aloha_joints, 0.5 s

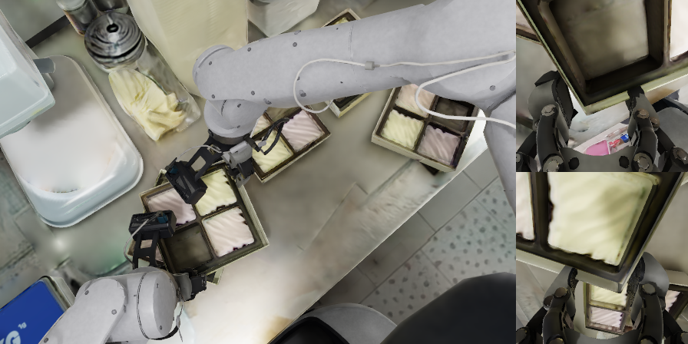R joints -159 71 134 -74 3 -42 40, 443 -116 83, -14 19 -97, 99 -1 -14, 56. L joints 17 -52 -3 -109 8 35 -64, 341 66 83, 7 -21 -97, -55 -83 14, 57. Camera 225 -2 881, 22 -18 -96, -64 -77 0
[0.293, -0.908, -0.053, -1.900, 0.131, 0.610, -1.124, 0.47, -2.772, 1.234, 2.337, -1.293, 0.051, -0.734, 0.700, 0.47]

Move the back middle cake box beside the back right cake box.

[0.340, -0.868, -0.069, -1.837, 0.155, 0.555, -1.081, 0.46, -2.869, 1.412, 2.309, -1.038, 0.060, -0.834, 0.651, 0.45]
